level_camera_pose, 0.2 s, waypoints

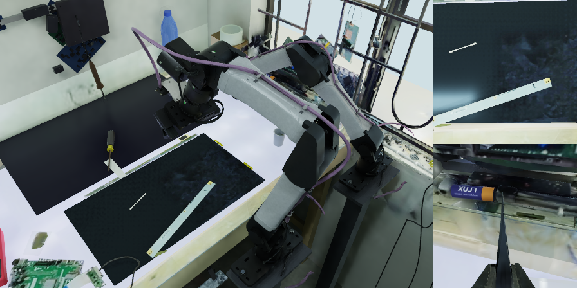R 165 794 1203, 50 39 77, 83 3 -56, 9. L -82 575 698, -30 89 34, 76 1 65, 90. Camera 870, 0 67 74, 100 0 0
R541698551550539577583503444009 L479644424470589534576501565090

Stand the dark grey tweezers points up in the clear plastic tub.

R541698551550539577583503444028 L478645425471590533578502563050
